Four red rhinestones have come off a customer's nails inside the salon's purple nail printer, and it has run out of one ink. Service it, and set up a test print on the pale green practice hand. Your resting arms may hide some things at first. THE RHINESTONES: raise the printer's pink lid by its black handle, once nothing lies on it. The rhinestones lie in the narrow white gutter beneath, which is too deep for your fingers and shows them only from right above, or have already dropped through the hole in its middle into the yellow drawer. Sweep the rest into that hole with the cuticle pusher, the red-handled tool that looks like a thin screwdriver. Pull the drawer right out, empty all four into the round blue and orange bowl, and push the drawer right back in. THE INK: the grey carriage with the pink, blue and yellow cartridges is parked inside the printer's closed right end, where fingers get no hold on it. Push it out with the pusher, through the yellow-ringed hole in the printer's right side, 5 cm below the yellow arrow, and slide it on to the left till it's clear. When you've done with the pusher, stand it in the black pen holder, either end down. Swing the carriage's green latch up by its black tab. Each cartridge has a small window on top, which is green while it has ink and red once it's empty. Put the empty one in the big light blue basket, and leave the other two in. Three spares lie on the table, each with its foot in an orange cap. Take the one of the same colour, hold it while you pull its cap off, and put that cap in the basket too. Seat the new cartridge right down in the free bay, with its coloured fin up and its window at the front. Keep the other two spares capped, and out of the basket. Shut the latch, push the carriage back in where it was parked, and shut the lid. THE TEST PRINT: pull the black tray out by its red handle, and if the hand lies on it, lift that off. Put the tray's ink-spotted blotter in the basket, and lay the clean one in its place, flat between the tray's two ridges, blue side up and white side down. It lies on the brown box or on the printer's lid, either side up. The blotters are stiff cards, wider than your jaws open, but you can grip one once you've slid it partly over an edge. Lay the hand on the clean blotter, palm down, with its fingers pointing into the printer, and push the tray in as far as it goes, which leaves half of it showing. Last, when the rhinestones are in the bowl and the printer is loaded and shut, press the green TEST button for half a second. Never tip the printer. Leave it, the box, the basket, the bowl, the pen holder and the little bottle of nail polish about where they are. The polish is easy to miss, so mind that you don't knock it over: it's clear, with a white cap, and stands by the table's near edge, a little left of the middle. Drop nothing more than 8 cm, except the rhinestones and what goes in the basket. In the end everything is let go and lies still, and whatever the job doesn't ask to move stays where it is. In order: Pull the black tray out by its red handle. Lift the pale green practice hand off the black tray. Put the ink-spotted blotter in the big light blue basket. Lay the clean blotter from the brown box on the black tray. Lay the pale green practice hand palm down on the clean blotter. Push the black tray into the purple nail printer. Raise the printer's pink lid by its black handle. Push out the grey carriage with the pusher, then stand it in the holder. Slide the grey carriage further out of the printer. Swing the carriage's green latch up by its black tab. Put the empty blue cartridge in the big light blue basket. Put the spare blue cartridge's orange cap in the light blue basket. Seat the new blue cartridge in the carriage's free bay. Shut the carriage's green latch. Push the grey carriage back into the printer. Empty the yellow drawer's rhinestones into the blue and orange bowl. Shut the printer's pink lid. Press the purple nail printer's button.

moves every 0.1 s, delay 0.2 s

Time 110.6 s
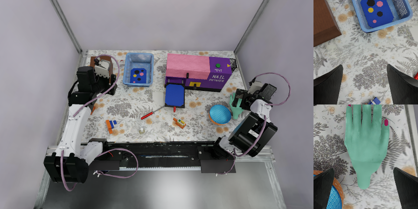C562 R631716368518577562597497477092 L444672381520552583596506473070

R502500504 L487490501503491500500
R501501504 L489491501504492501500
R501501504 L490491501504493501500
R501501504 L490491502504494501500
R501501503 L491491502504494501500
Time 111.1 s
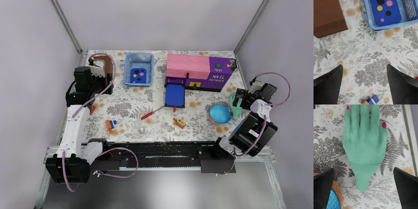C562 R632716369519576562597496476092 L440672381514554583598503482070

R501501504 L491492502504494501500
R501501504 L491492502504494501500
R501501503 L491492502504495501500
R501501504 L491492502504495501500
R501501504 L491492502504495501500
R501501504 L491492502504495501500
R501501503 L491492502504495501500
R501501504 L492492502503495501500
R501501503 L493494502503496501500
R500501503 L496496503502497501500
R500501503 L497496503
